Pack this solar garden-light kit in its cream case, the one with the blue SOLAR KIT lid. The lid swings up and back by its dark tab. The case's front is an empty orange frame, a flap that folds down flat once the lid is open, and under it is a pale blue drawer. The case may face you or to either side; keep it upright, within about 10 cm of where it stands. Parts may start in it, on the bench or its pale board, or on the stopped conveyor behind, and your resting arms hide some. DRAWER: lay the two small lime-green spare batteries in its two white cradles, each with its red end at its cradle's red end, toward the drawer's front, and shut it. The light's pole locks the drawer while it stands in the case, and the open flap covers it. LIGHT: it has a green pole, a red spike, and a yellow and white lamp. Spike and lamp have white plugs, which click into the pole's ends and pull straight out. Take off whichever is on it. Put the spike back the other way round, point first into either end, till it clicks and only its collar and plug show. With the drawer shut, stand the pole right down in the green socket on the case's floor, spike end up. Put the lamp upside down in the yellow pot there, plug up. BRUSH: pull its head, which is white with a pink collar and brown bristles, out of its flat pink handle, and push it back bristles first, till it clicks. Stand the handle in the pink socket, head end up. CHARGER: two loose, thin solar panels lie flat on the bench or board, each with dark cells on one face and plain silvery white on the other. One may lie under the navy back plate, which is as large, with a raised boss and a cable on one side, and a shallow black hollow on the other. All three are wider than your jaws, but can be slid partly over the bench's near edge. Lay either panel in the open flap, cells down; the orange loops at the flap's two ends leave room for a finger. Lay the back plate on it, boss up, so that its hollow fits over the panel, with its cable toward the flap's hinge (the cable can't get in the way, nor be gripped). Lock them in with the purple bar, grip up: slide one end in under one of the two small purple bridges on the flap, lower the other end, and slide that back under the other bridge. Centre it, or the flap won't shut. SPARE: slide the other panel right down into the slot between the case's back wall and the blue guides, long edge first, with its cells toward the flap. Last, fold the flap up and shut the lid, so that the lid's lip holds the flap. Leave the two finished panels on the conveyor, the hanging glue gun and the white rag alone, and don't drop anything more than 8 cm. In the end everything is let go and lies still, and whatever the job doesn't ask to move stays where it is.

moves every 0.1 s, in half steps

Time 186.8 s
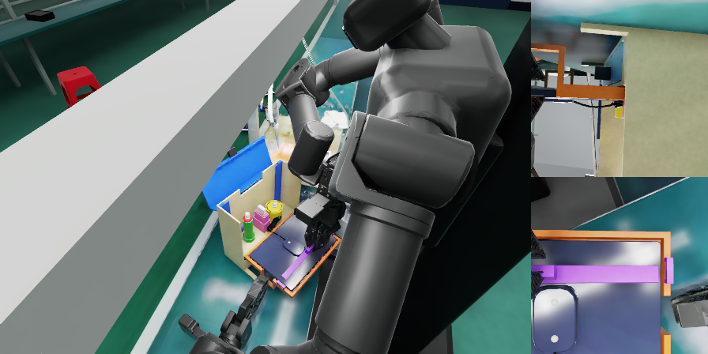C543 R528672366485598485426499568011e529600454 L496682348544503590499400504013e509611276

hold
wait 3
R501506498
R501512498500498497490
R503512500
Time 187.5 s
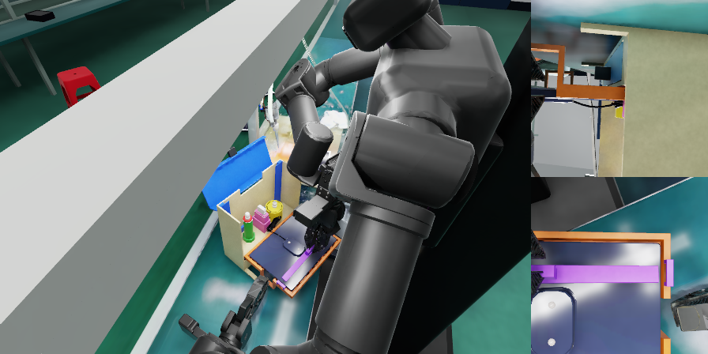C543 R527673365486598485426500567011e529600453 L496682348544503590499400504013e509611276

R500510497
R501512496e488486496
R499510494e485482494
R490506497
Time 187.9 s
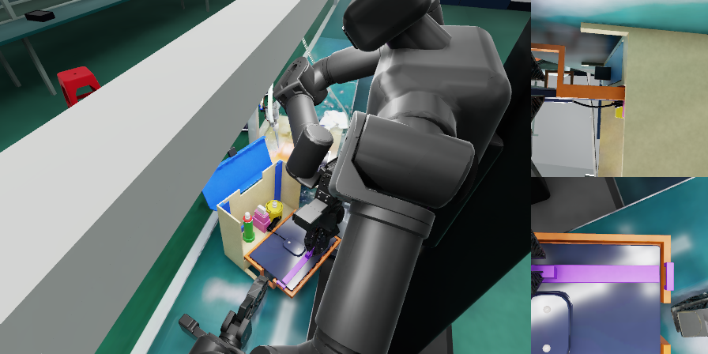C543 R527675364487598484426501567011e527599452 L496682348544503590499400504013e509611276

R492502497
hold
hold
hold
R500500500498502499491
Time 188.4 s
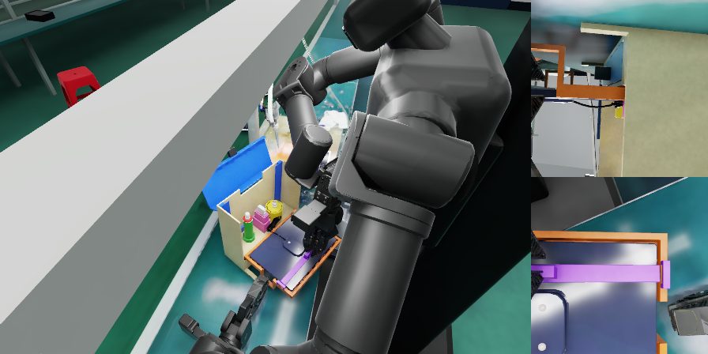C543 R527675364487598485426501567011e527598452 L496682348544503590499400504013e509611276

hold
R497500498
R495500494
R493500490
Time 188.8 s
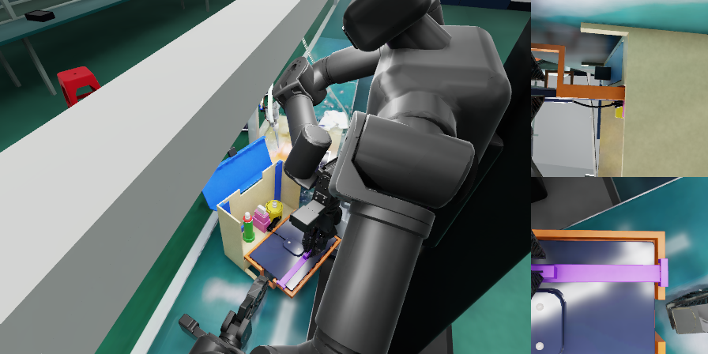C543 R526675363487598484426501568010e527598451 L496682348544503590499400504013e509611276

R493500490
R489500487
R488500489
R491500491
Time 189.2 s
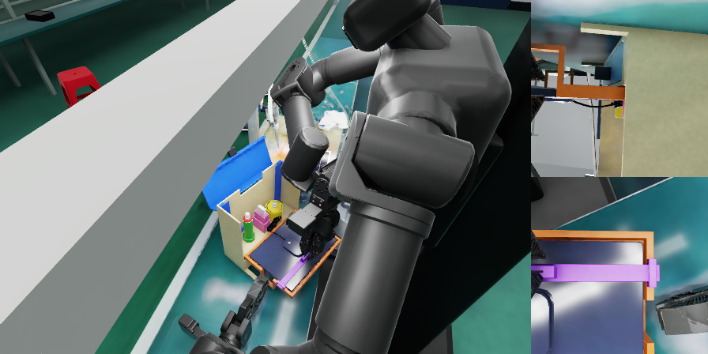C543 R524675361487598484426501568010e525598449 L496682348544503590499400504013e509611276

R493500493
R493500490
R493500490
R496502495499500502491
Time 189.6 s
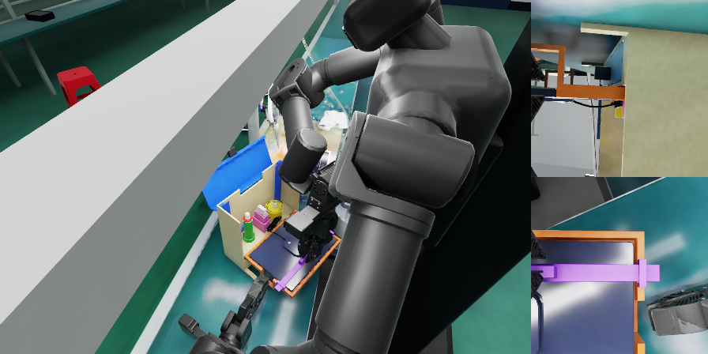C543 R523676360487598484426501568010e525598448 L496682348544503590499400504013e509611276

R500504500495500504491
R503506500495500504491
R506506502495500504491
R508504503
